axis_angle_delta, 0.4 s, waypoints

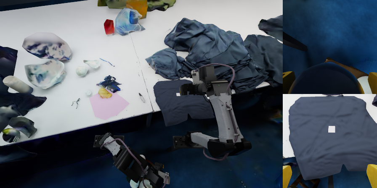R 268 -256 272, 48 4 -87, 9 -100 0, 93. L -207 -89 -122, -14 -57 -81, -97 23 1, 88. Camera -122 35 905, 49 2 -87, 1 -100 -2

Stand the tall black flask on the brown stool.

right gripper: 9.4
left position: 0.3 0.4 3.1; rotation: 0.69 -0.72 0.00 2.0; gripper: 8.9
